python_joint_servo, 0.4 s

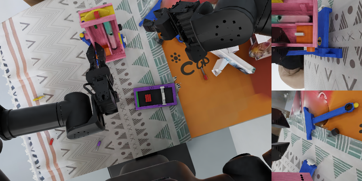R joints -132 -55 138 -116 46 -32 38, 491 -192 176, 50 14 -85, -35 93 -5, 35. L joints -80 35 -110 -126 -86 15 -89, 466 36 139, 88 -4 -48, 5 100 0, 7. Camera 271 -55 808, -1 -1 -100, -31 -95 1
right.servo_j([-2.297, -0.953, 2.407, -2.028, 0.801, -0.550, 0.670])
right.gripper.move(0.035)
left.servo_j([-1.395, 0.613, -1.918, -2.199, -1.506, 0.255, -1.551])
left.gripper.move(0.007)

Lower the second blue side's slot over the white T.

right.servo_j([-2.212, -0.826, 2.442, -1.742, 0.936, -0.744, 0.357])
right.gripper.move(0.036)
left.gripper.move(0.000)
